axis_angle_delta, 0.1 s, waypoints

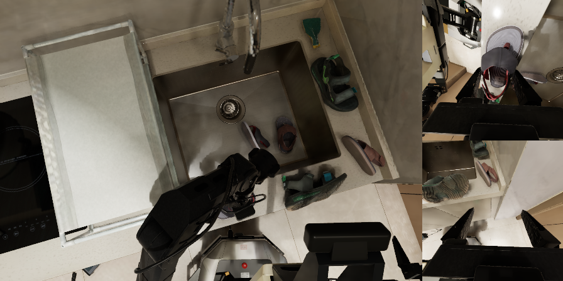R 139 -330 348, 85 0 -53, 1 -100 3, 95. L 234 102 265, -28 -5 -96, 89 35 -28, 59. Camera 295 194 1054, 14 -3 -99, -2 -100 3

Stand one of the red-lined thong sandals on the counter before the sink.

left position: 0.0 0.1 -0.9; rotation: 0.63 0.14 -0.77 1.3; gripper: 1.9
